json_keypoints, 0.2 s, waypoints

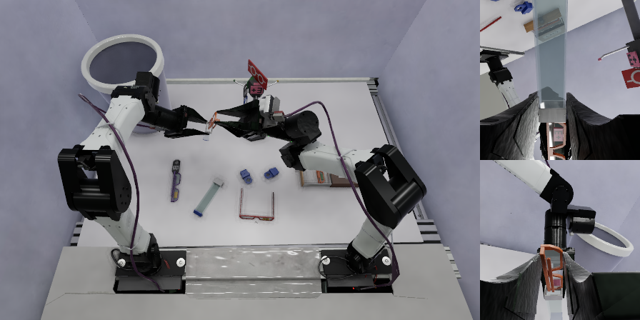R 299 89 337, 1 93 37, 92 -15 37, 24. L 350 144 220, 13 -74 -66, 92 -16 35, 30. Camera -112 42 851, 49 0 -87, -1 -100 0
{"right": {"points": [298.8, -22.7, 292.4, 279.4, 92.1, 328.5, 319.4, 85.6, 344.5]}, "left": {"points": [334.8, 232.5, 299.6, 373.0, 139.9, 229.0, 327.0, 147.7, 211.4]}}

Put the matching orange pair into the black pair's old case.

{"right": {"points": [300.3, -22.2, 290.0, 291.7, 90.9, 330.4, 310.1, 87.9, 337.8]}, "left": {"points": [334.7, 232.5, 299.5, 359.2, 142.3, 223.6, 340.7, 145.4, 216.6]}}
